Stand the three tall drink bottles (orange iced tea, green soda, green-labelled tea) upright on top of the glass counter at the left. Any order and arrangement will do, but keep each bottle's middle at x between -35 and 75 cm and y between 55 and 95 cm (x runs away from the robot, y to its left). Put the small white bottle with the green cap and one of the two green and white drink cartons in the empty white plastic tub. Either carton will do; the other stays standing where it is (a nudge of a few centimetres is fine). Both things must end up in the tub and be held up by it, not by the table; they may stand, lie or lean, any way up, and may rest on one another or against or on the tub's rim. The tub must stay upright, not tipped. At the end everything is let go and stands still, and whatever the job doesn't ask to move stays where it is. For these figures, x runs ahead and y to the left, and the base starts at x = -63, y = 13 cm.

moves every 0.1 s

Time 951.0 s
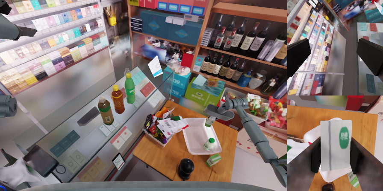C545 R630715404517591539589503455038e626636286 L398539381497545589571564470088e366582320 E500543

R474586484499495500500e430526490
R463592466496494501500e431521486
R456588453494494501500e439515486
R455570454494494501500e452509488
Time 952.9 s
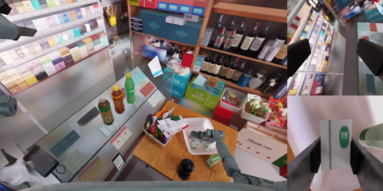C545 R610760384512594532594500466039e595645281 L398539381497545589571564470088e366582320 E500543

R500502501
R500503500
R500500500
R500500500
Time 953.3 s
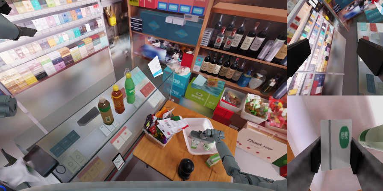C545 R610760384512594533594500466039e595644282 L398539381497545589571564470088e366582320 E500543

hold
hold
R500500500500500500528
R500500500500500500528
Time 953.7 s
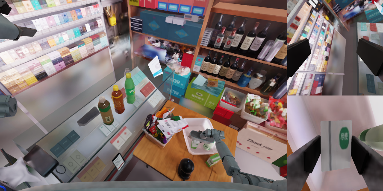C545 R610760384512594533594500466059e595644282 L398539381497545589571564470088e366582320 E500543

R500501500500500500515
hold
hold
hold
R498482494
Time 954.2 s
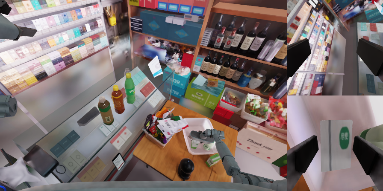C545 R610759384512594533594499466066e594645280 L398539381497545589571564470088e366582320 E500543

R496464490
R496457487
R495454485
R496449490501500500522
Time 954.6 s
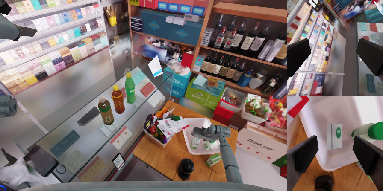C545 R609740379513594533594499466073e592650268 L398539381497545589571564470088e366582320 E500543

R497447493501500500522
R499468498500500500508
R500492500
hold
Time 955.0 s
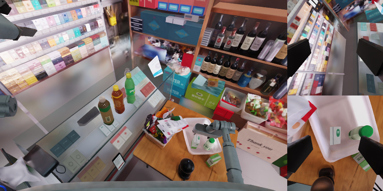C545 R608729378512593533594500466089e591651265 L398539381497545589571564470088e366582320 E500543

hold
hold
hold
hold
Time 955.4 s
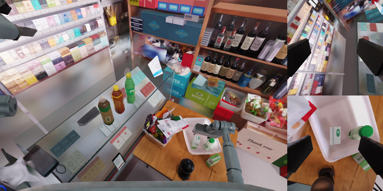C545 R608729378512593533594500466089e591651265 L398539381497545589571564470088e366582320 E500543

hold
hold
hold
hold
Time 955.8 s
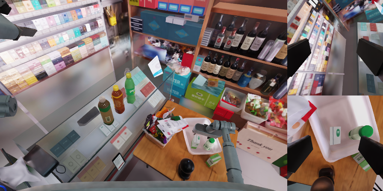C545 R608729378512593533594500466089e591651265 L398539381497545589571564470088e366582320 E500543

hold
hold
hold
hold
